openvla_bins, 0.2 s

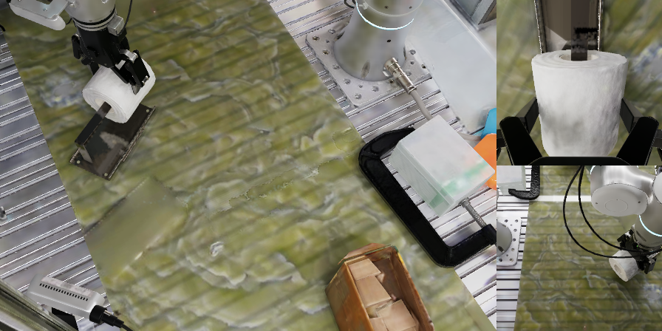R -261 -165 1059, -3 44 90, -90 -41 17, 91. Camera 990, 3 -44 -90

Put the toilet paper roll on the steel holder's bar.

124 136 124 128 128 128 208
